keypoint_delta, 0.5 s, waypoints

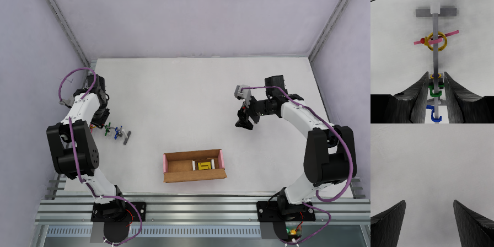R 184 846 511, -73 62 27, 34 0 94, 65. L -390 869 503, -49 86 12, 27 1 96, 20. Camera 946, -3 87 50, 100 4 0

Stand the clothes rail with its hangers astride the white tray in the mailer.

R500500500498500496502500504 L500500500495500481506501519
